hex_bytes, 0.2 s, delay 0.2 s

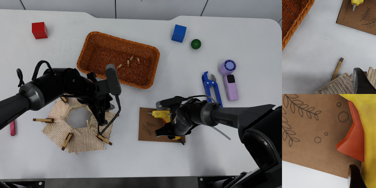R 180 829 200, 0 100 -1, 96 1 28, 29. L -45 696 256, 44 89 12, 28 -1 -96, 21. Camera 862, 7 92 38, 100 -7 0

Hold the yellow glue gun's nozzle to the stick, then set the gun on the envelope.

7FC803825800800800FFF80080E779800800800C8C
